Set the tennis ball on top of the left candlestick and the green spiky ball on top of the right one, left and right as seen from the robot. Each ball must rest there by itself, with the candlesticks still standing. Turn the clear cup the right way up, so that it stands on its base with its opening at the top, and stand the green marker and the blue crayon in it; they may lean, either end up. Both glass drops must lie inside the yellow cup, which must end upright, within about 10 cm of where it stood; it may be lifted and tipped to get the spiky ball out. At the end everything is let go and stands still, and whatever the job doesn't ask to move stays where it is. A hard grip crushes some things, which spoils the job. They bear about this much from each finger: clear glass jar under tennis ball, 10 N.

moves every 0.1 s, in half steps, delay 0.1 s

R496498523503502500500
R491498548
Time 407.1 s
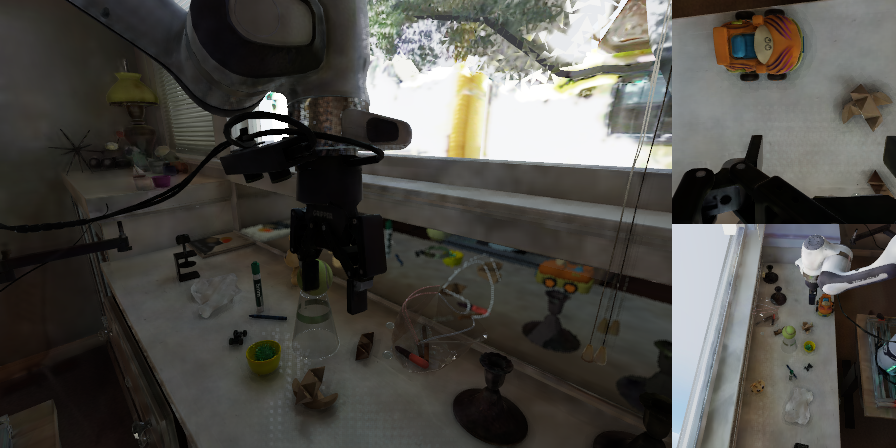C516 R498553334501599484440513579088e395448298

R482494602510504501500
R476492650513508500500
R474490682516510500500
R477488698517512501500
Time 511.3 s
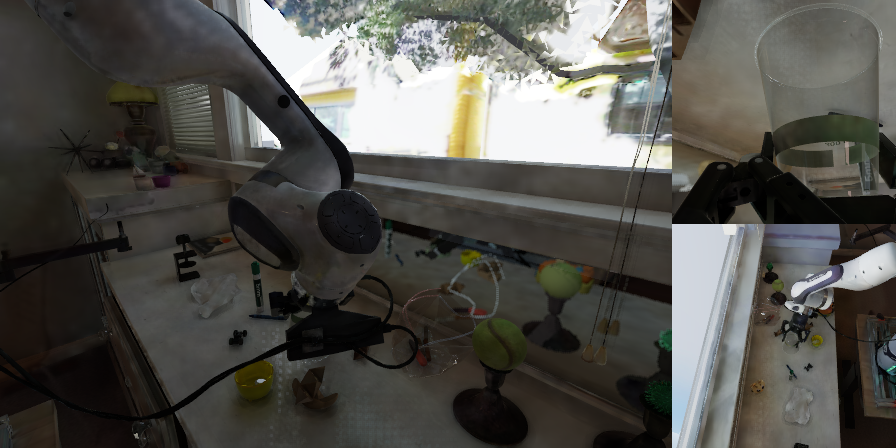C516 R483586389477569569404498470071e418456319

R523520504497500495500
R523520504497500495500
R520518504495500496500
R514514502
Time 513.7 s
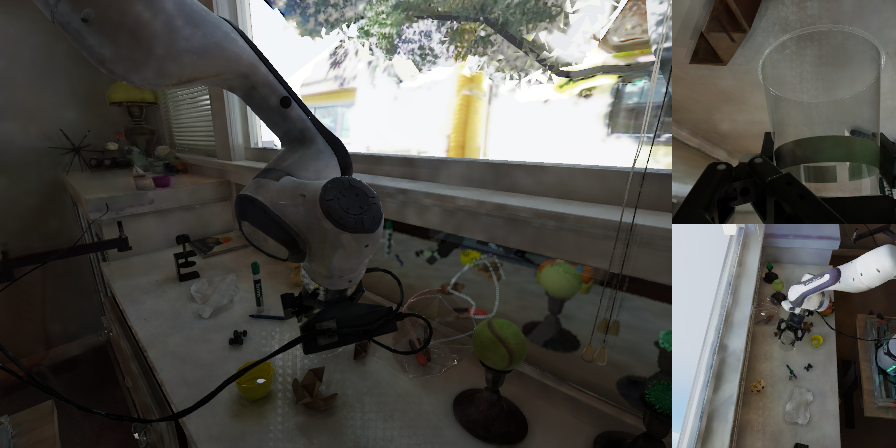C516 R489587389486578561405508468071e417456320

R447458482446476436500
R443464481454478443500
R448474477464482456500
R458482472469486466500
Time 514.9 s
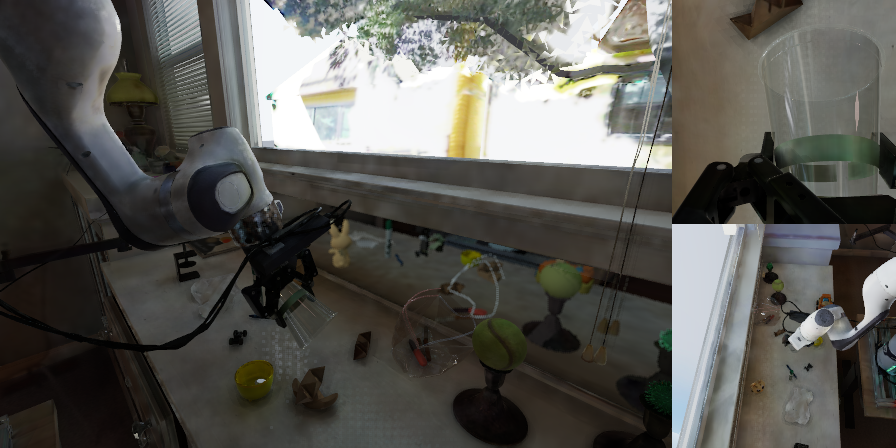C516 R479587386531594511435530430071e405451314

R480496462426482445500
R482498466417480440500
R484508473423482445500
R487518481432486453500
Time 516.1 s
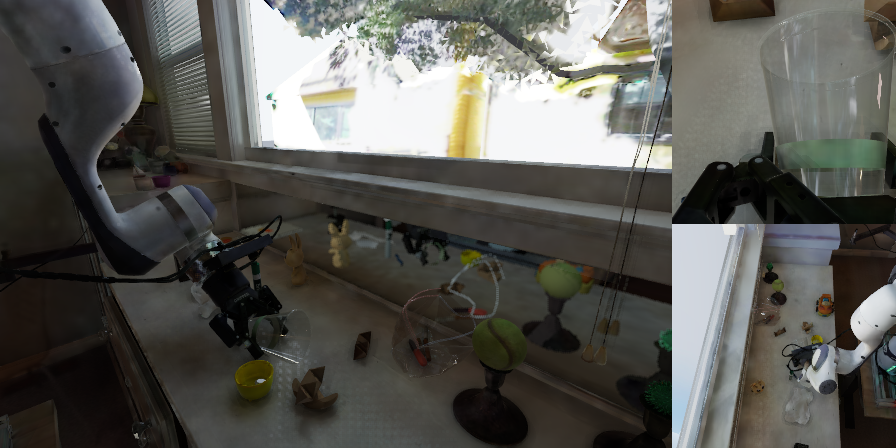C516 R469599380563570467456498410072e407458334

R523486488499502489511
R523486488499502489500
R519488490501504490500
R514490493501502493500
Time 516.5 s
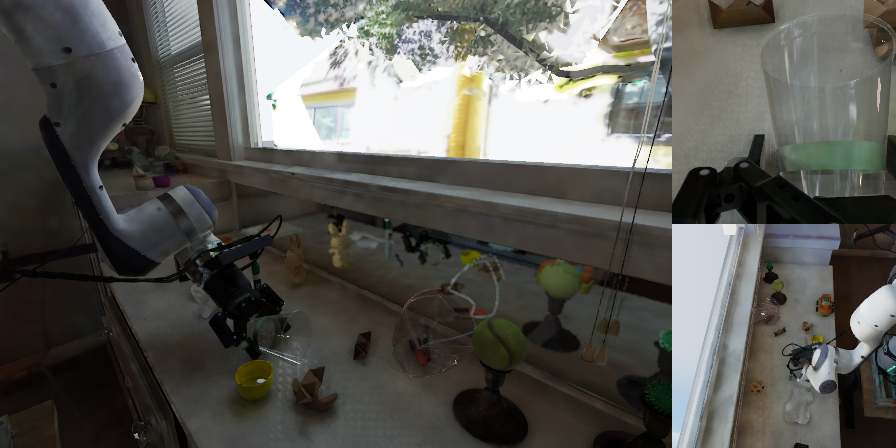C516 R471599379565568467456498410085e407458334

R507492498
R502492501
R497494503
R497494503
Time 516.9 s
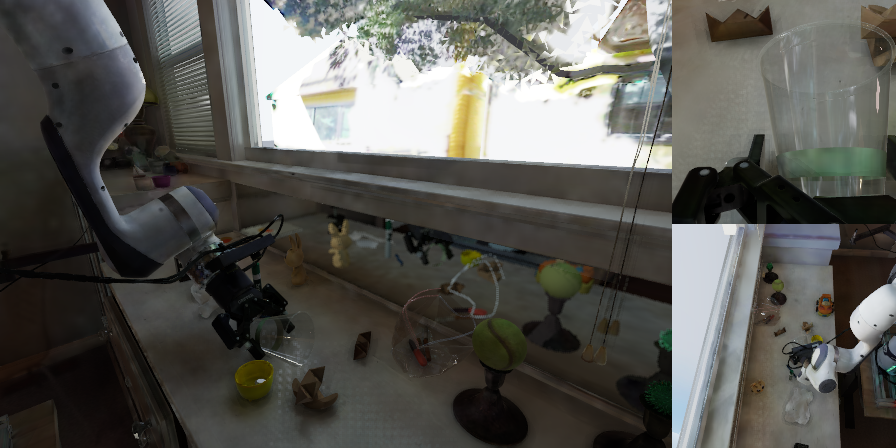C516 R473598378566567466455500411085e407458334

R497496503
R499496502
R500496500
R501496498
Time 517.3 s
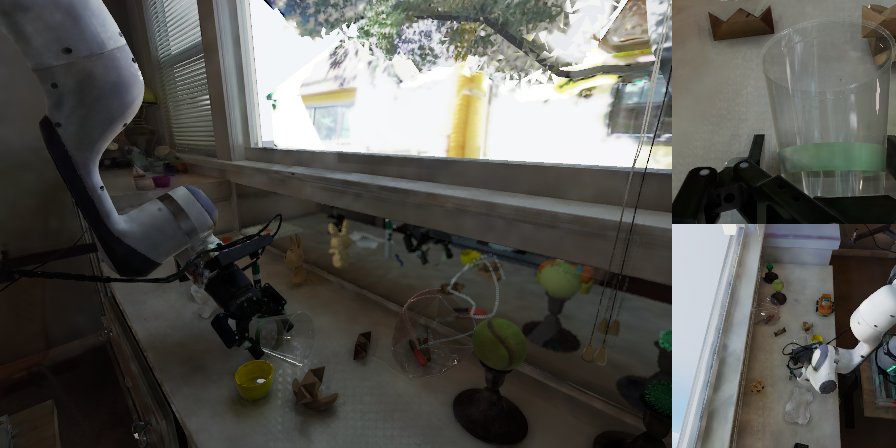C516 R472598378567567466455500411085e407458334

R501496498
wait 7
R497500497
R497500497
R497500497
R497500497
R497500497
R486488504505500512500
R475474511509500523500
R467456514524500546500
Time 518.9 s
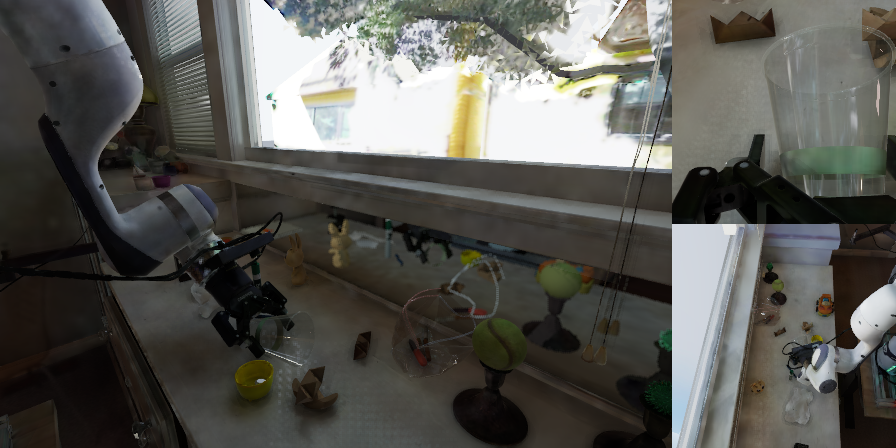C516 R472597379566568467455500411085e407457332

R467442514532500564500
R479442506539500572500
R494446498541500572500
R502462494541500566500
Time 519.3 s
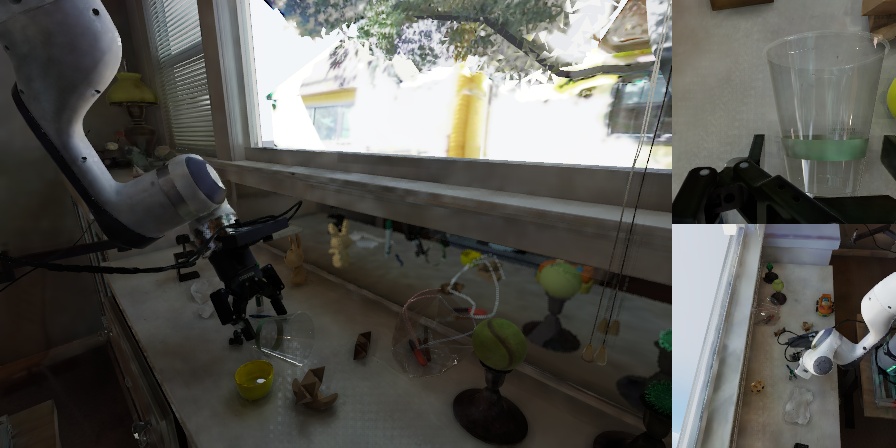C516 R468591381541588476454497411085e404452321

R507476495538500561500
R507488498537498558500
R509492502536498557500
R512492505537498558500
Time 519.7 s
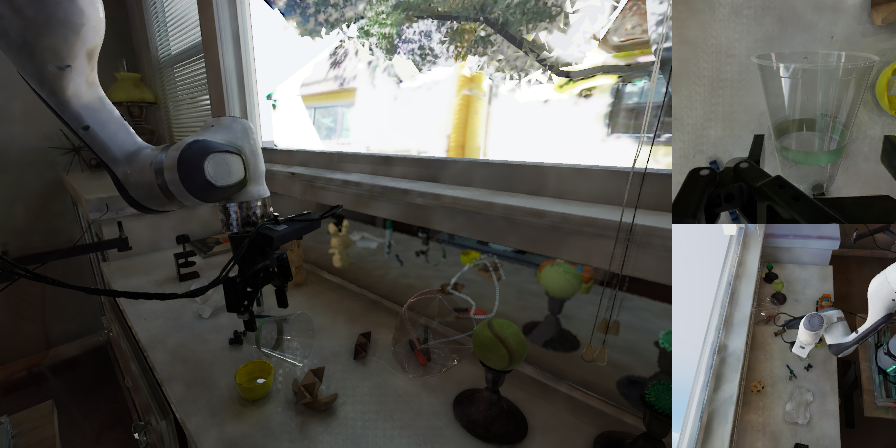C516 R467586379509599493454497411085e402450312

R518488507536500562500
R518488510530500554500
R521492515523500543500
R520502520514500527500
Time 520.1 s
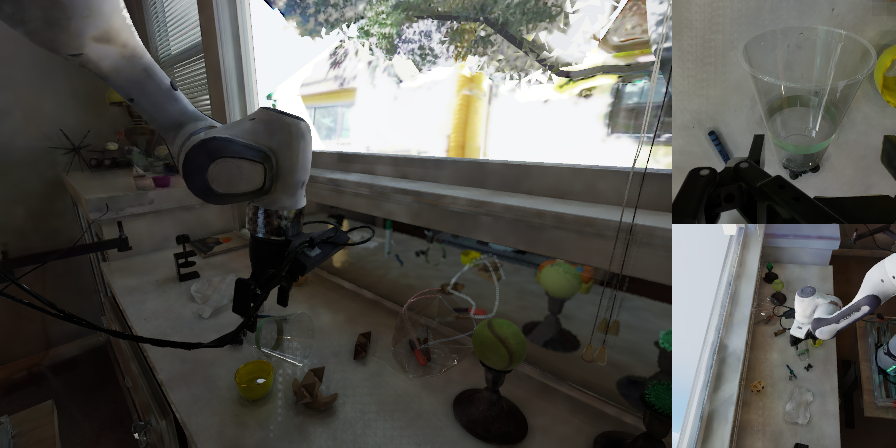C516 R467584377480597510454500411085e404450311

R516508519507500516500
R513510519504500508485
R513508516500500506485
R512506513502500504489
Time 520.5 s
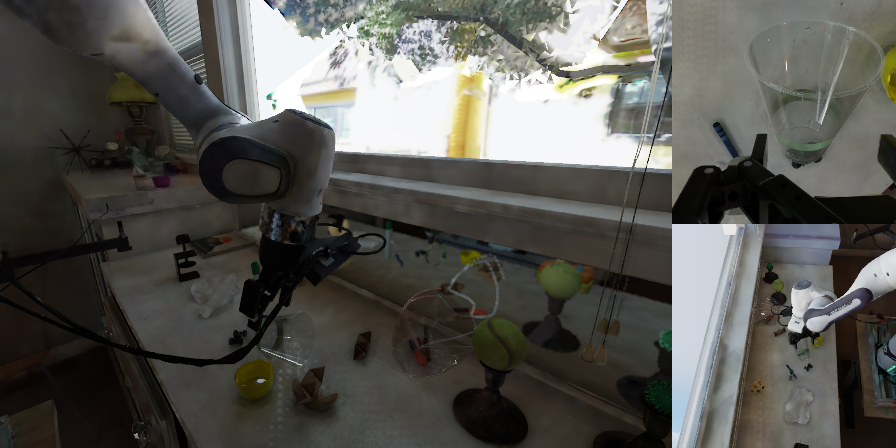C516 R468583378473595514455500411077e407451312

R512506513
R512506510
R510506506
R507504501
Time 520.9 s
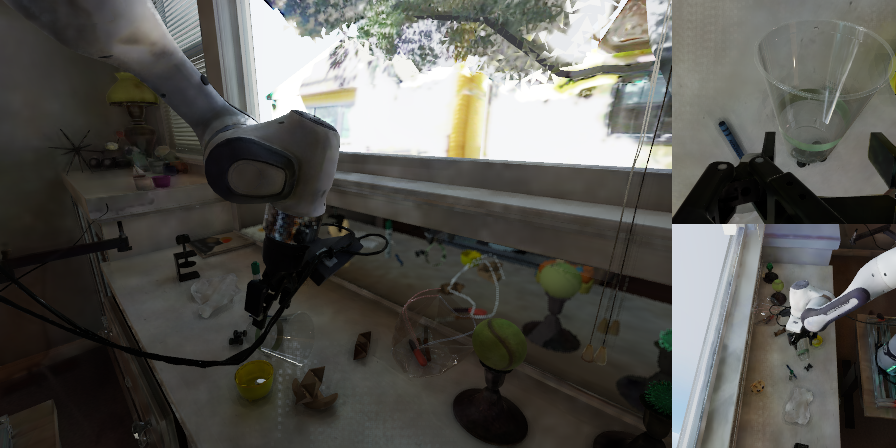C516 R469584380472595515455500411070e408451314

R503502500
hold
hold
R498496499
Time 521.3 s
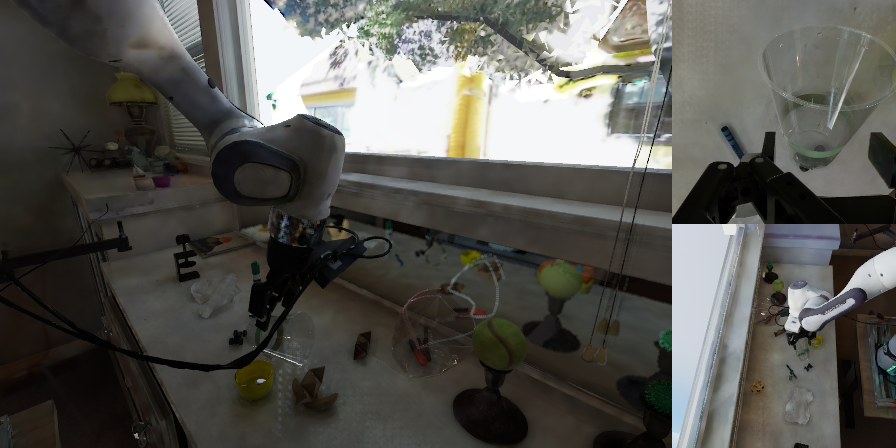C516 R470584380471595515455500411070e409452315

R498496499
R498496499
R497496500
R497496500
R497496500
R497496500
R497496500
R497498497
R497498497
hold
R497502497
R497502497
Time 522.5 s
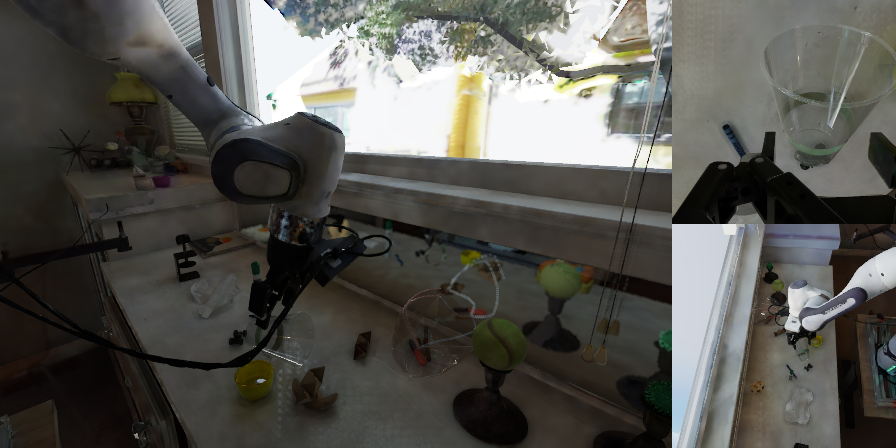C516 R470584380471595515455500411070e409452314

R497502497
R497502497
hold
hold
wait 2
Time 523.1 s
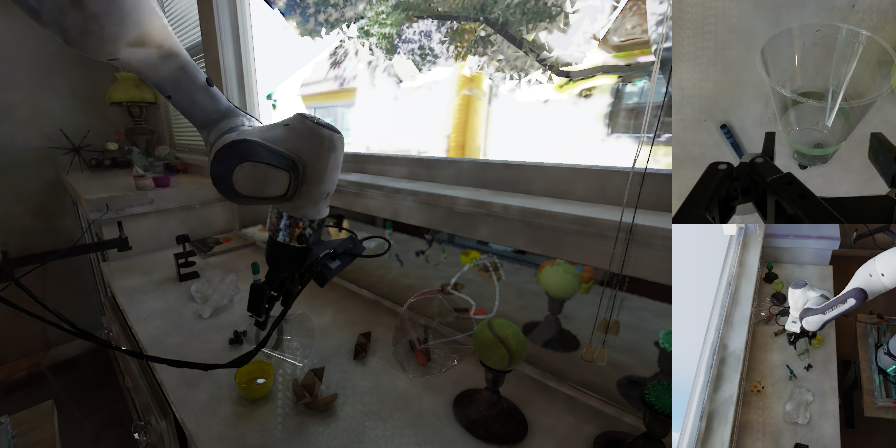C516 R469584380471594515455500411070e409452314

R499514502
R497528503
R497540503
R500548506
R508550506
R513546506
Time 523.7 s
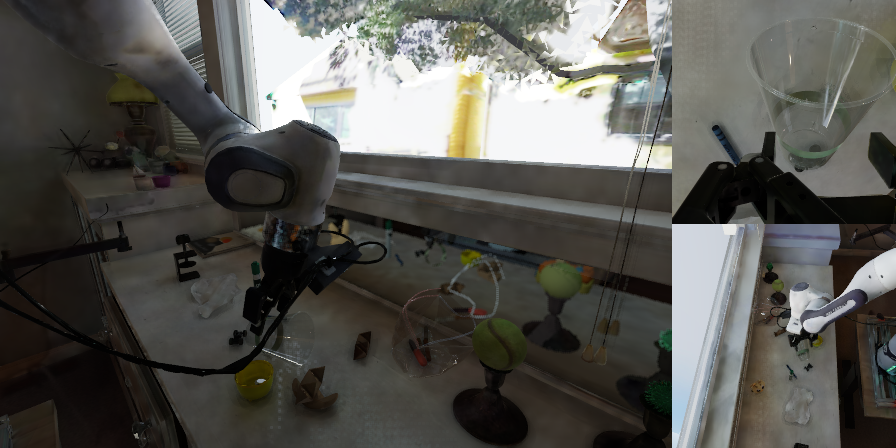C516 R467588379470594515455500411070e409452315

R516542506
R519538506
R519536506
R519534506
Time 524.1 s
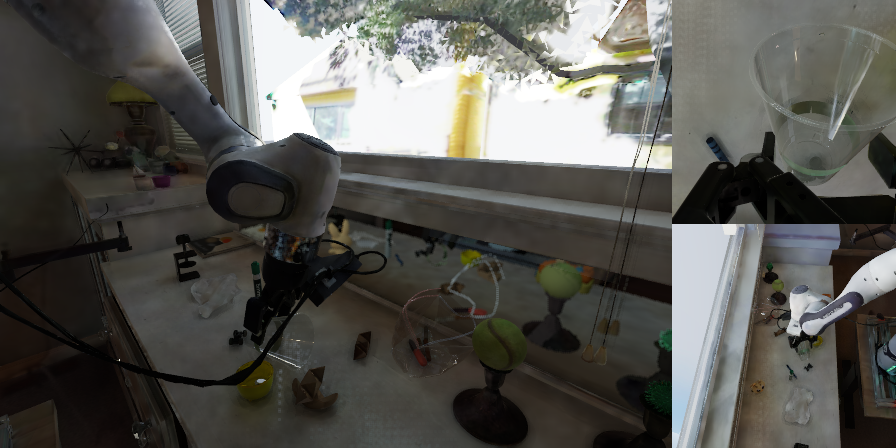C516 R467591379470594515455500411070e411453317

R518528507
R516524509
R516520509
R516520509
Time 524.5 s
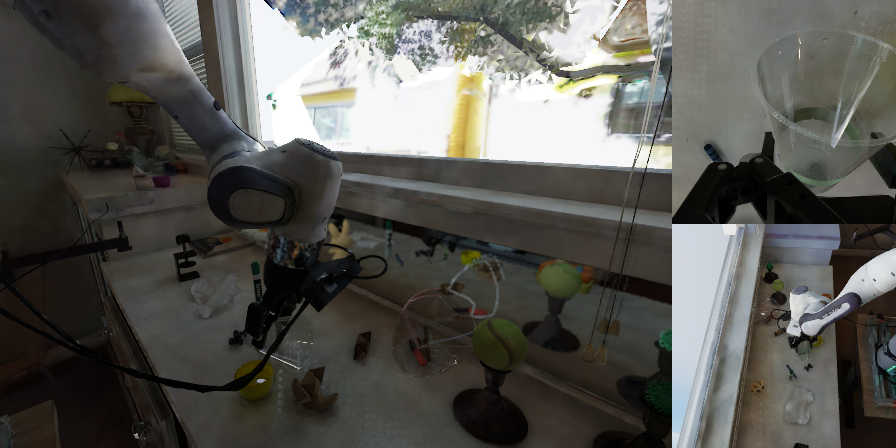C516 R468592378470594515455500411070e412453318

R516520509
R516520509
R515518507
R513516506
R510516503
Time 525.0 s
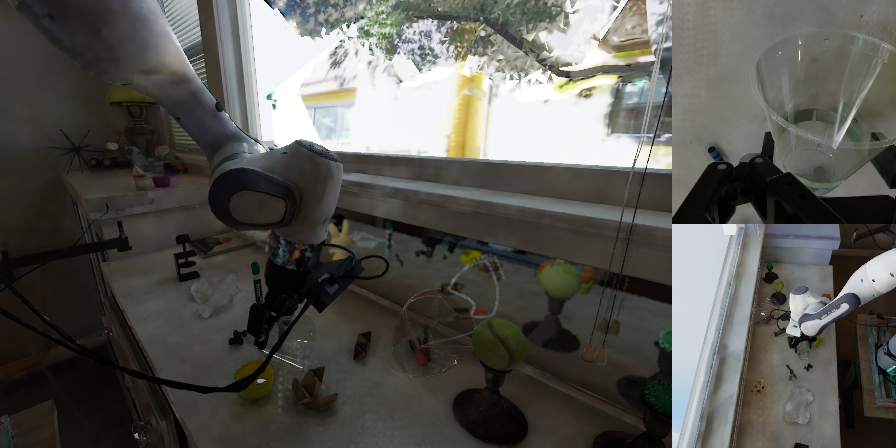C516 R468593379471594515455501411071e412454318

R509514502
R506512502
R506512502
R504512501
R504512501
R503512500
R503512500
R503494500
R503474500
R506460500490498478500
R504444498484496457500
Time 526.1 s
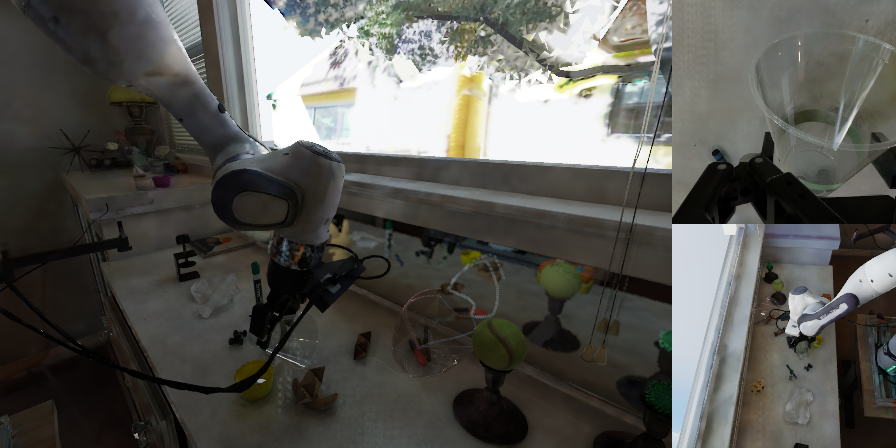C516 R470593380472595515455501411071e412454318

R497442497477496441500
R480442499477496434500
R471450494480496436500
R471460488481496439500
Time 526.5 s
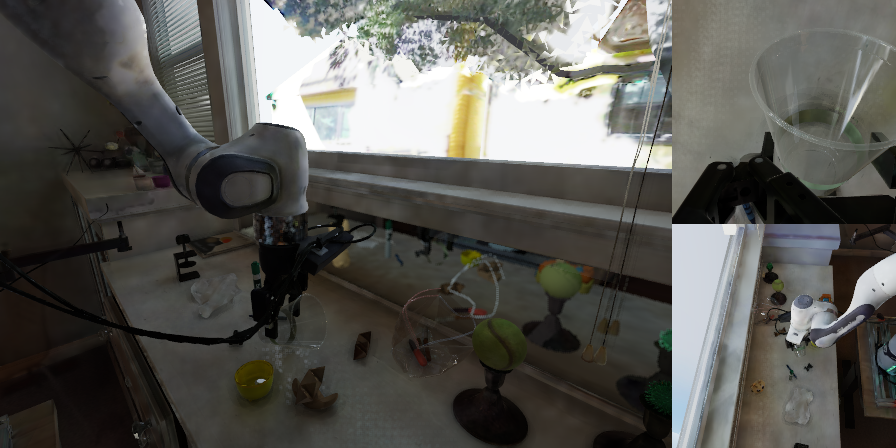C516 R473589381498600503459502409071e407452316

R479468485482498440500
R486474486484500442500
R490476487484500439500
R496476486482500438500
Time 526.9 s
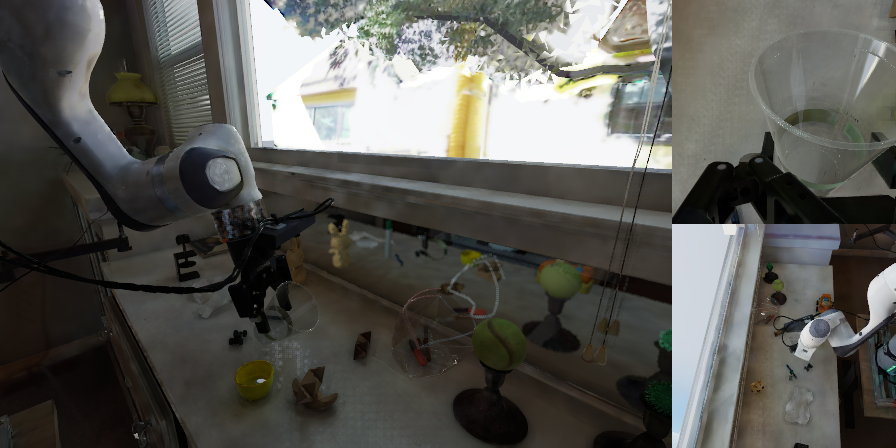C516 R470587381527596492464503407071e402450313

R501474483477500434500
R507472485474500428500
R511474491475498424500
R511476499475498421500
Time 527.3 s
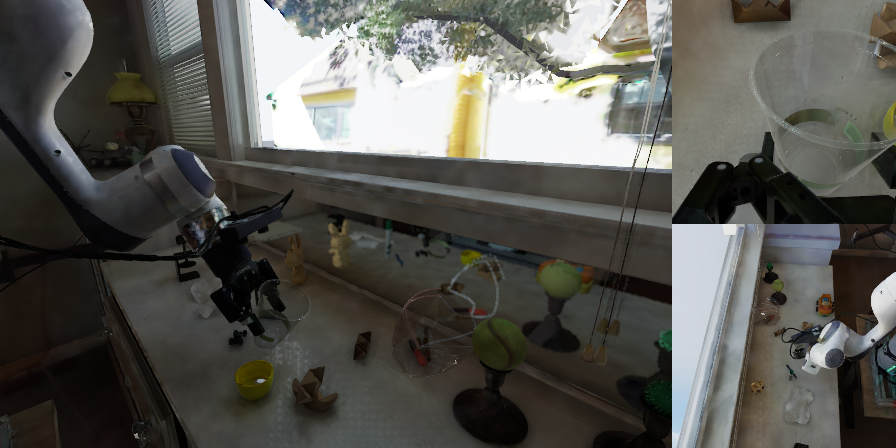C516 R469587379558579480468500405071e400451317

R512482508478498429500
R514486514483498436500
R519498518490498453500
R521508518497500466500
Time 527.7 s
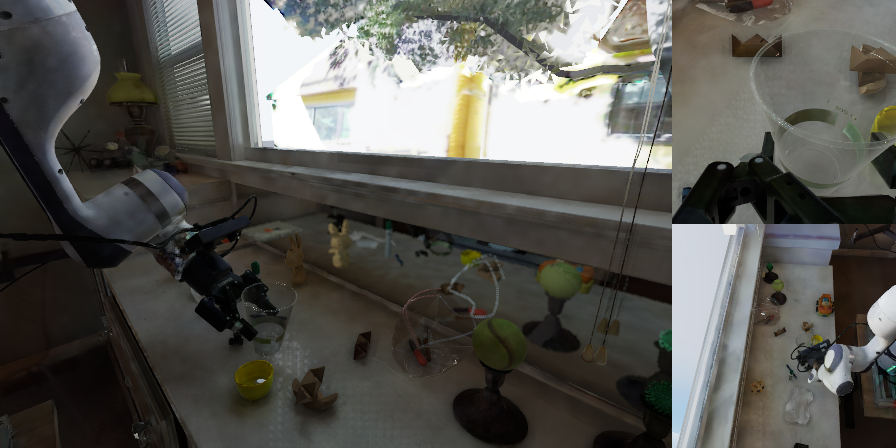C516 R467588377576560473470496405071e402453325

R524508518502500479500
R525504516504500483500
R524494515506500484500
R524482512506500484500
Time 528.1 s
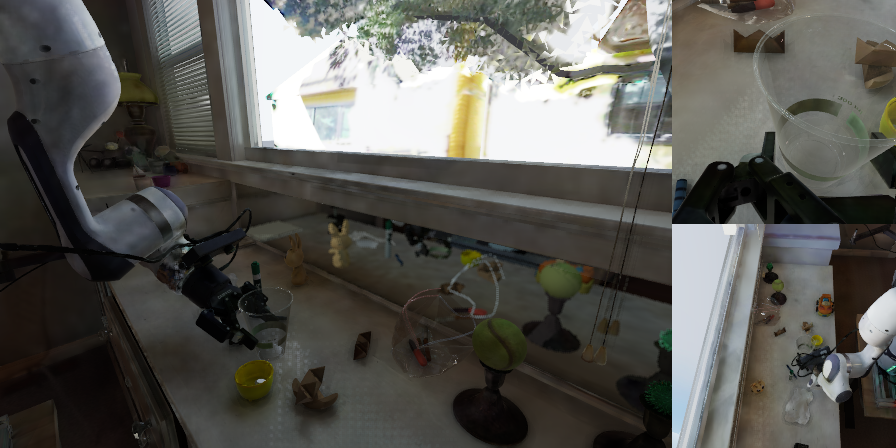C516 R467593378579555472469495405070e405457332

R522474511506500484500
R522470511507498485500
R522470511507498485500
R521470510507498485500
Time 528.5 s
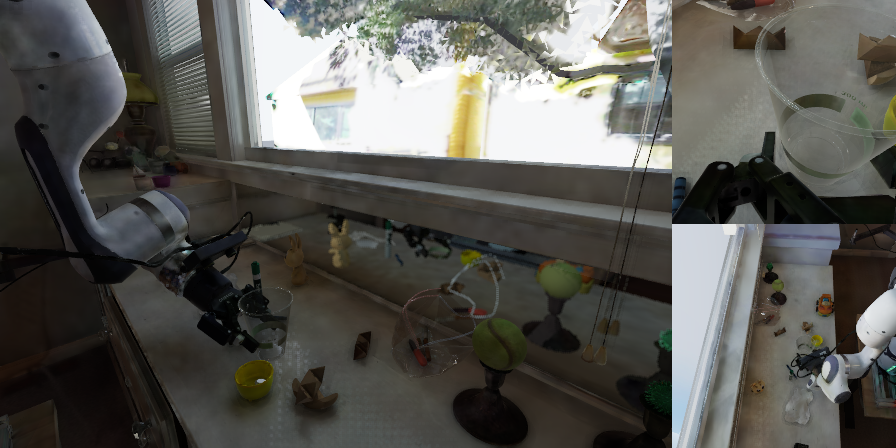C516 R468594378579554472469496405070e406458334

R515474504505500488518
R504480498504500493518
R500486497501500496515
R498488496500498497506
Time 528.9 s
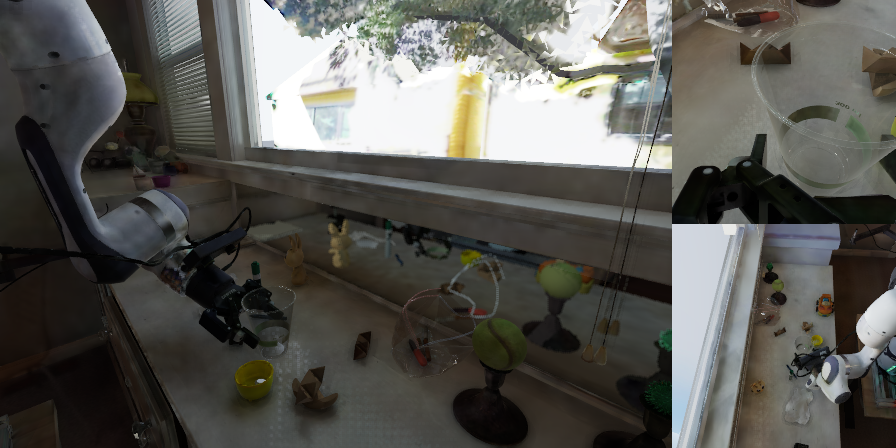C516 R469591379582551473469499405088e406458334

R501490496
R501490496
R502490494
R501490493
R500492494
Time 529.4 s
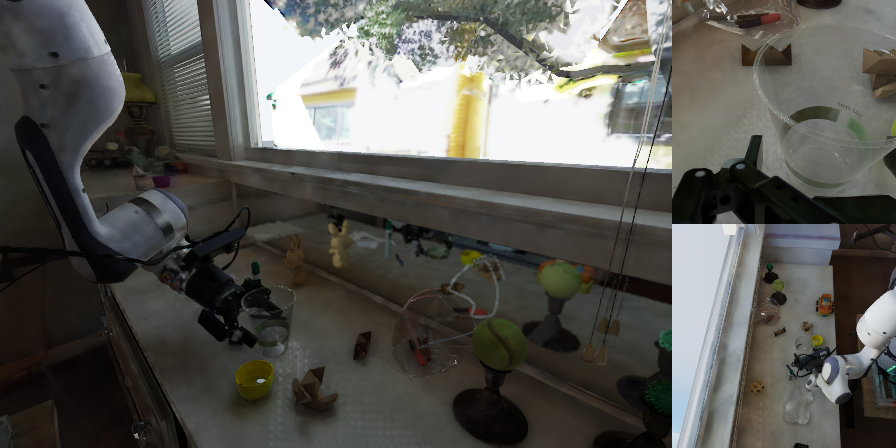C516 R469591380582550473469499405088e405458334

R500492494
R498494493
R498496496
R498498496
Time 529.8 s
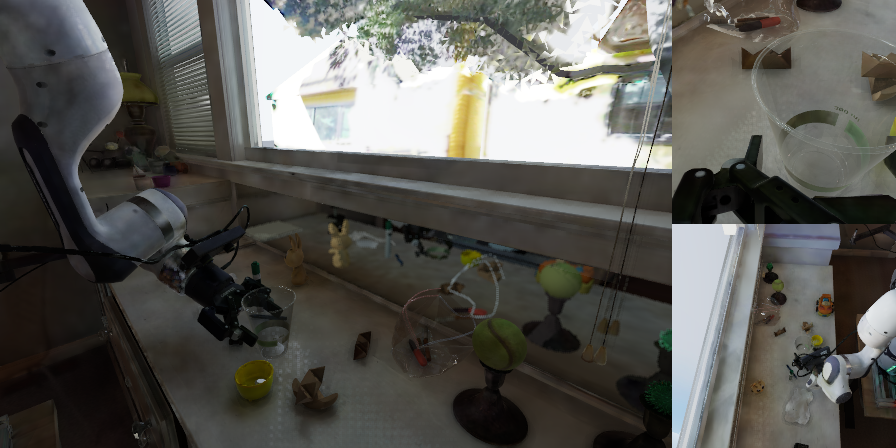C516 R470590379583550473470499405088e405457333

hold
hold
hold
hold
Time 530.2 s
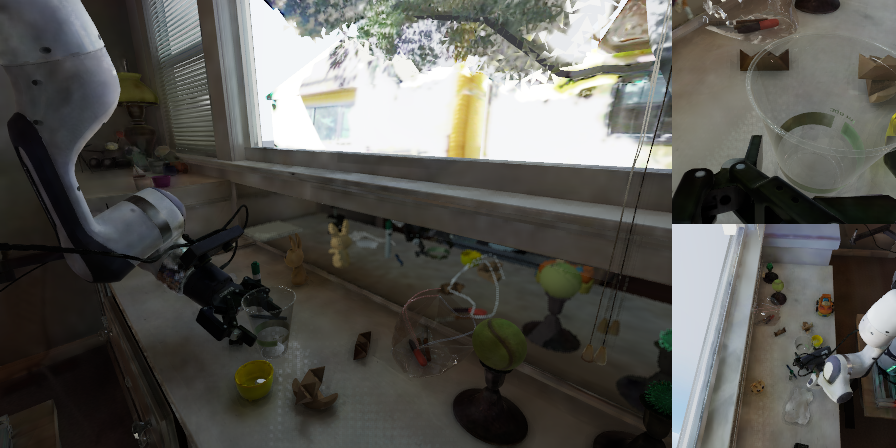C516 R469590379583550473470499405088e404457333

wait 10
R484498507
R466492513
R439486522
R417478524
R407464523507506511500
R408452519512508520500
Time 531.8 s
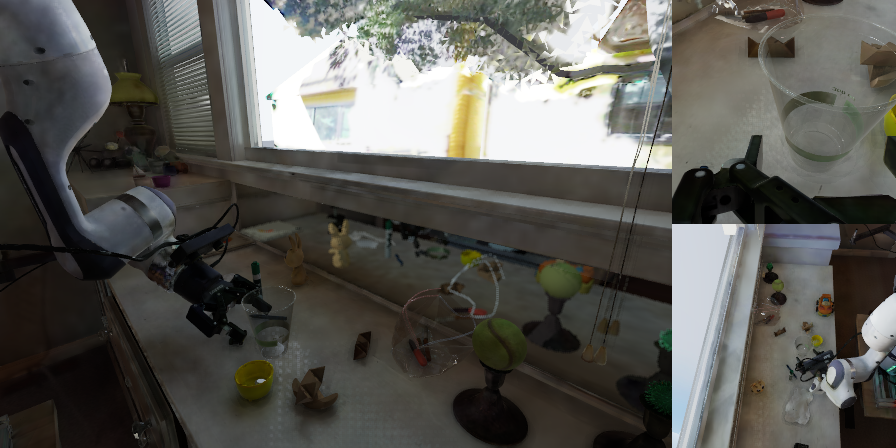C516 R462590382582551475472500404088e402456332

R433422514522512542462
R458398512531514560462
R486378525539518572466
R507368538542518577475
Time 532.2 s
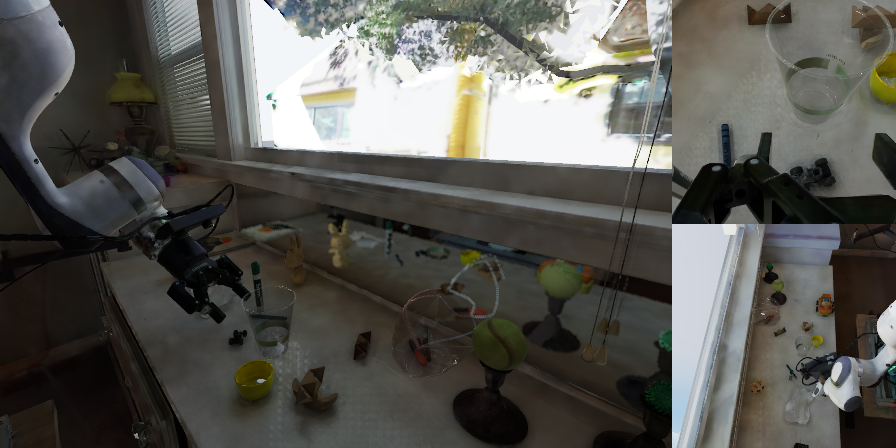C516 R452582387568570477465503406071e396452322

R513388568542518580484
R511412598539518580494
R506446620533518575500
R503474636527516573500
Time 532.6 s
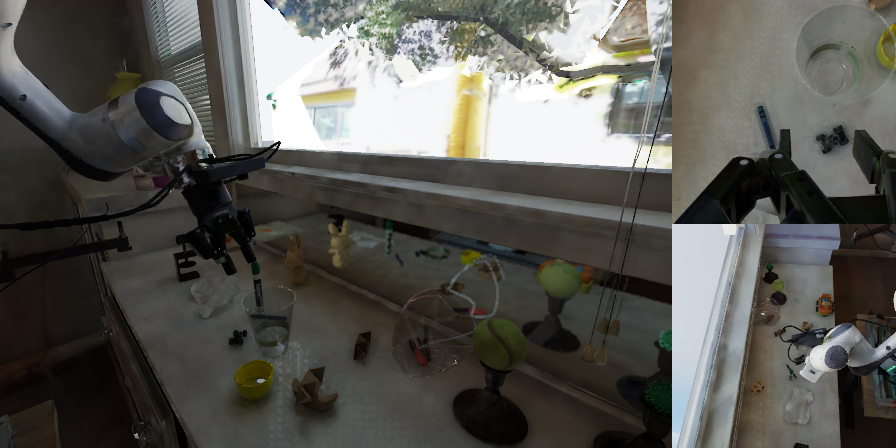C516 R454564396533594490453507412050e391448306

R500498618518512560500
R498512595510508547500
R495516561500504531500
R490514536498502521500
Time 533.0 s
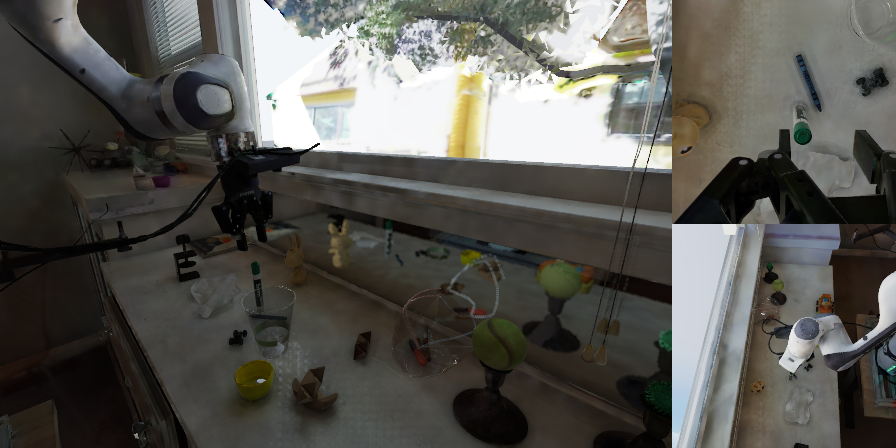C516 R455561411508600501446505416050e397449313

R488508521496500515500
R485504511495500512500
R486502507497500510500
R485502506497500510500
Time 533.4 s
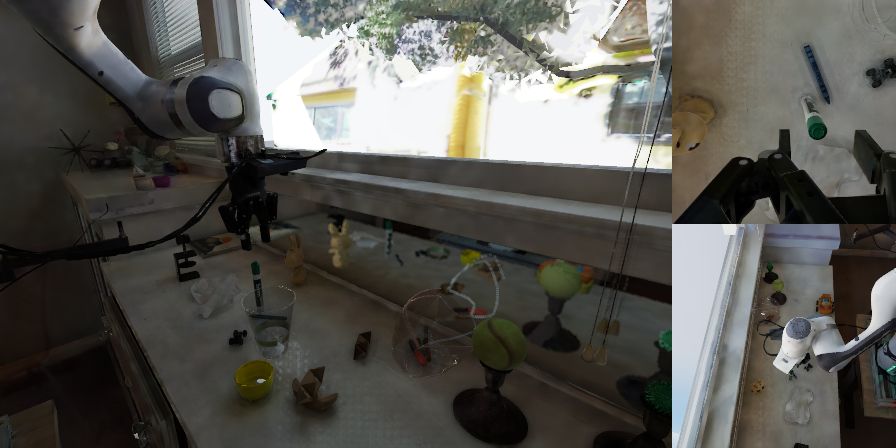C516 R456562414504600501445503416050e399450317

R486504507498500509500
R492504506
R496504505
R497504503
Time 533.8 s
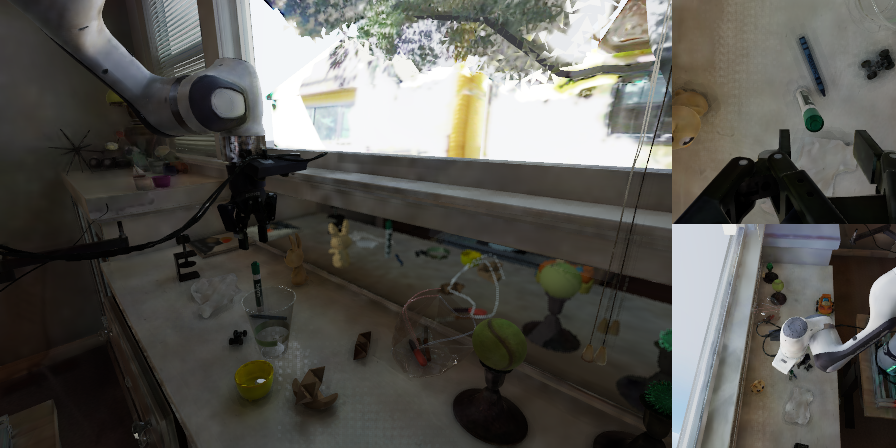C516 R454562414500600500445500416050e400451318

hold
hold
hold
hold
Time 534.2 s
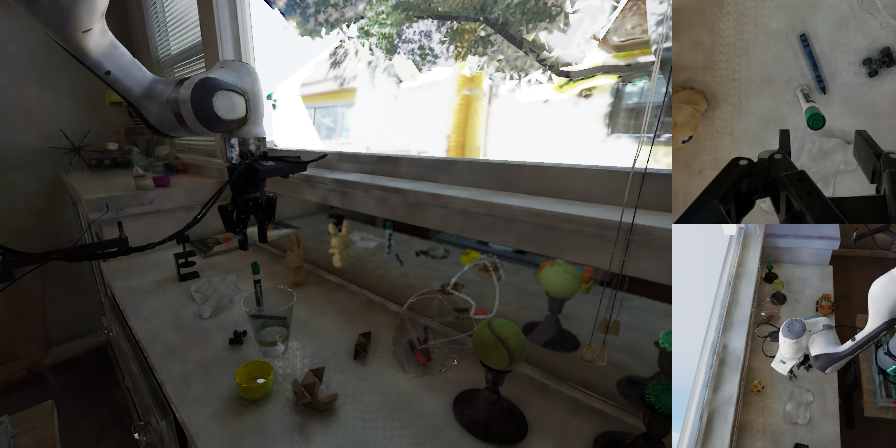C516 R454562415500600500445499416050e400451318

hold
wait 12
R500524497
R498548496
R498578496
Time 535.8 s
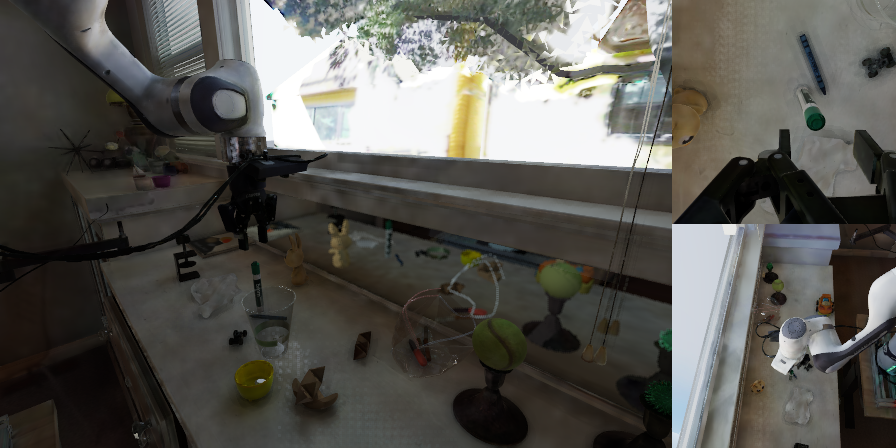C516 R454563414500600500445499416050e401451319

R500602500
R503600503
R506588505
R508558506
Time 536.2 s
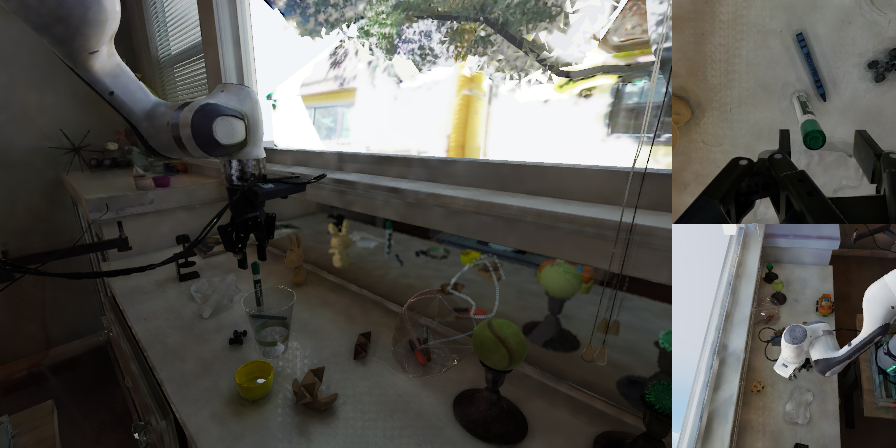C516 R453574413499600500446499416050e402452321

R509532508
R509516508
R508510506
R508510506501498496460
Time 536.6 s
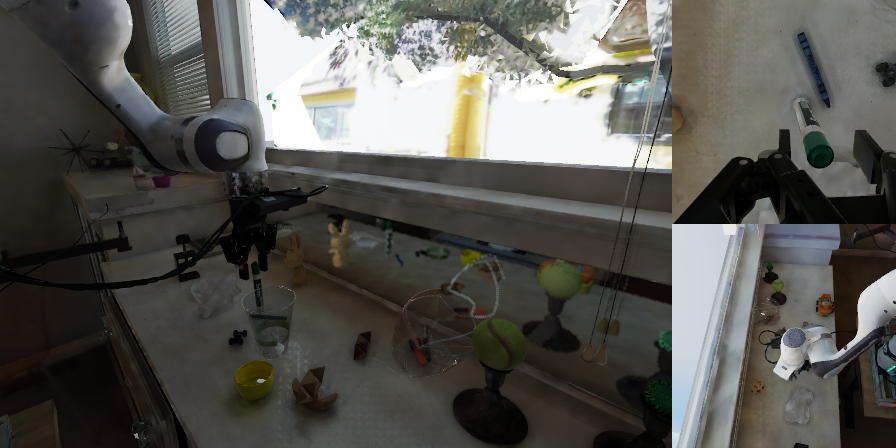C516 R453578413499600499445499416050e404453324

R508510506501498496460
R506510505500498497460
R504510501500500497463
R503508500498500499472
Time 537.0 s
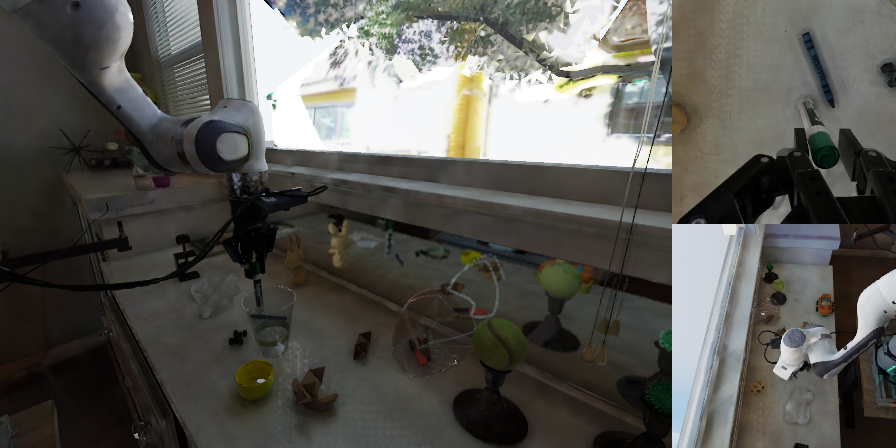C516 R453579414499600500446500416024e404453324

R503504500498500499481
R501504498498500499482
R501504498498500499482
R501504498498502499482
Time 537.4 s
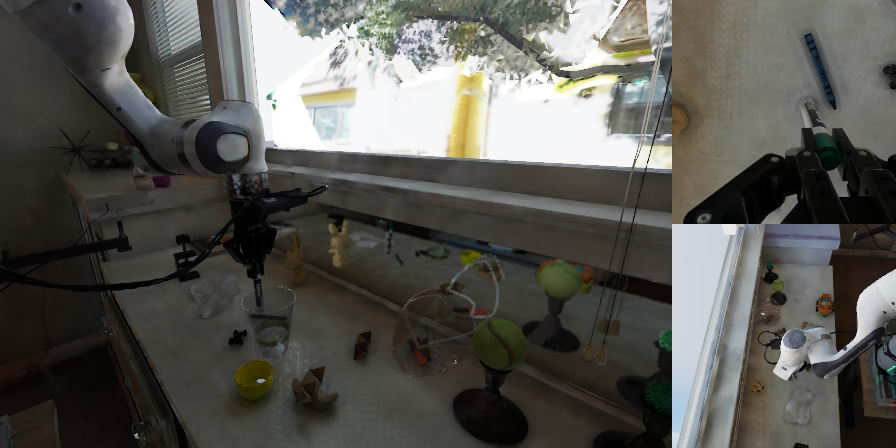C516 R454579414500600500446500416018e404453324

R501504498
R501504498
R501504498
R503484497
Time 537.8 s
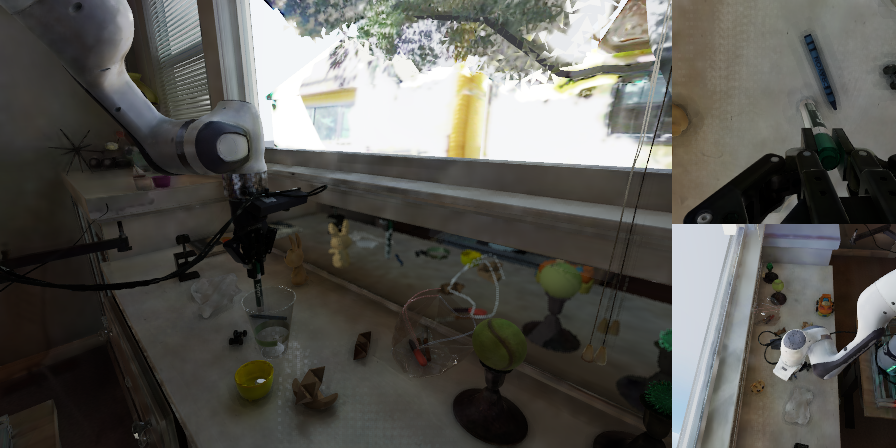C516 R454579414501600500446500416018e404453324

R501462496
R508416478495500496490
R514370462494500492490
R522330437492500488490
R524308418492500485490
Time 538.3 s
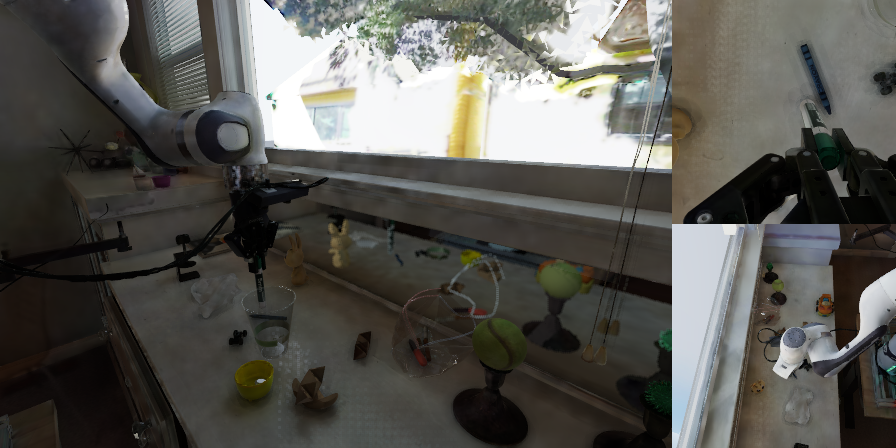C516 R456572412503600497446499416018e402452321

R529318394490500481490
R531336377488502480490
R533394365489502483490
R531448358489502485490
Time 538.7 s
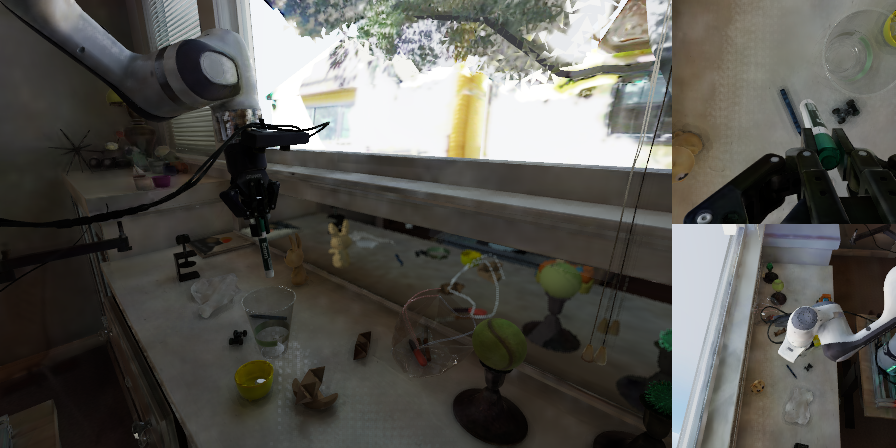C516 R463549400513599492446500416018e395448308

R520488378492500491490
R507506401495498496490
R495502441
R492492469503494500490
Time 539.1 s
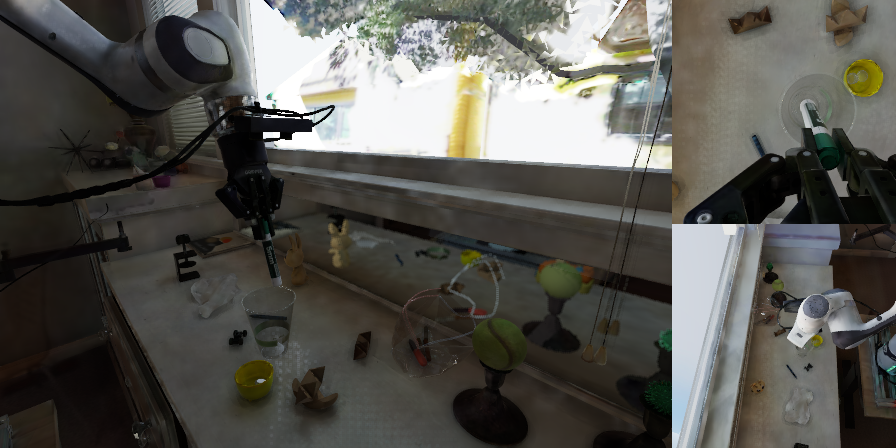C516 R468547384519597485444498417018e390447300

R490486487506494500490
R491482492506494500490
R492482494506494500490
R492482494504494501490
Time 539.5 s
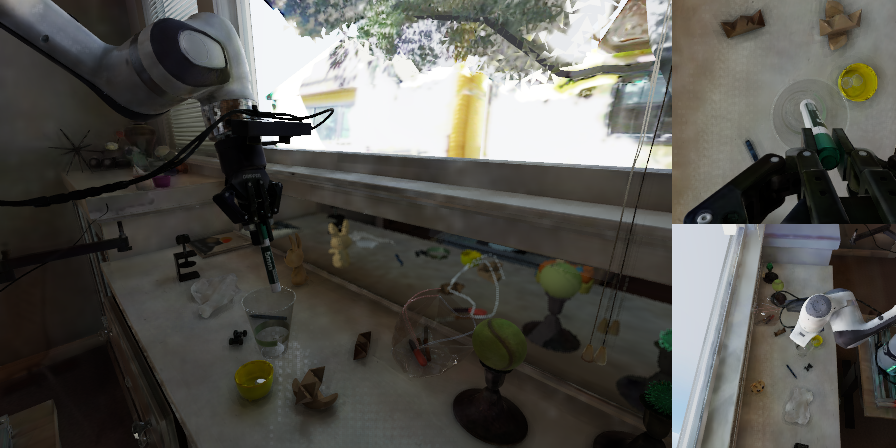C516 R468548382519597485444499417018e389447298

R492484494
R494488495
R494494498
R494500500
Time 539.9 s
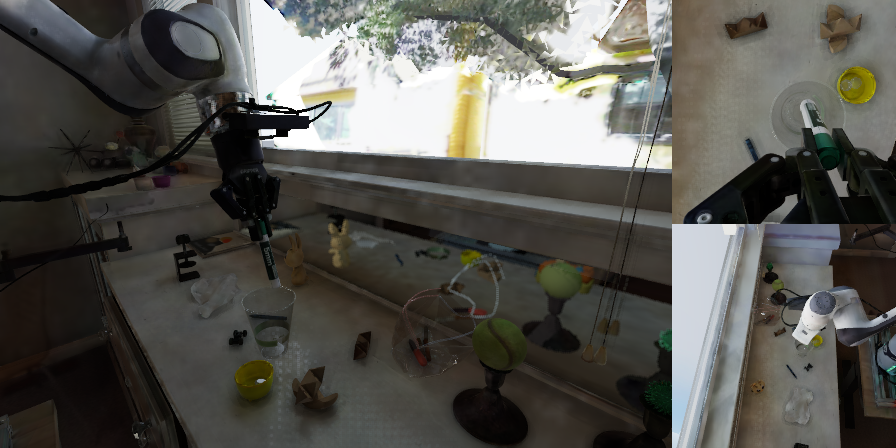C516 R467546381520597487446500416018e387447296

R493504505
R495506506
R495504506
R498502506
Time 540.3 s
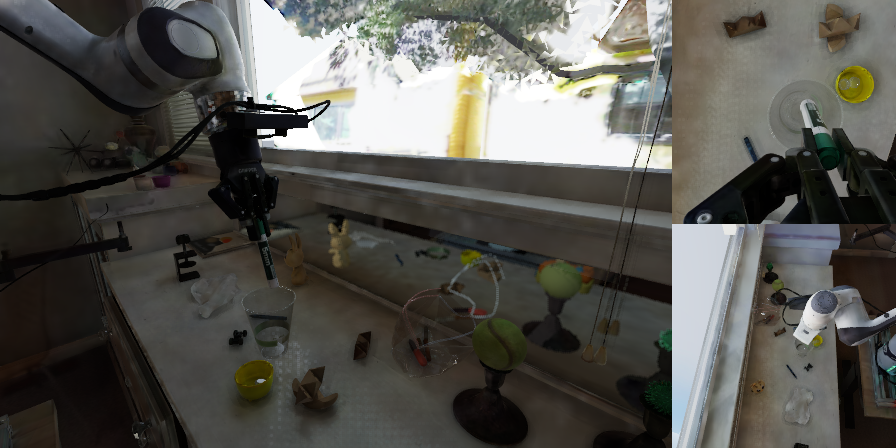C516 R467546380520597488446500416018e387447295

R502502504
R502502504
R503502503
R503502503
R503502503
R503500503
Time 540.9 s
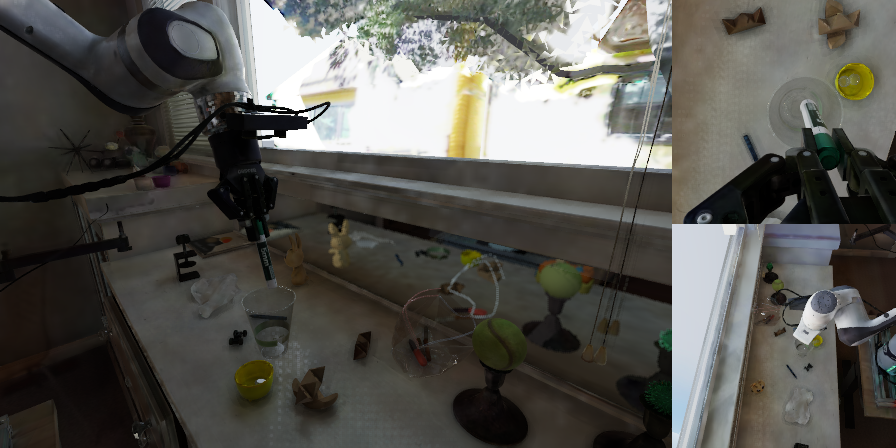C516 R466546381519597488446500416018e387447295

R503498503
R503498503
R503496503
R503498503
hold
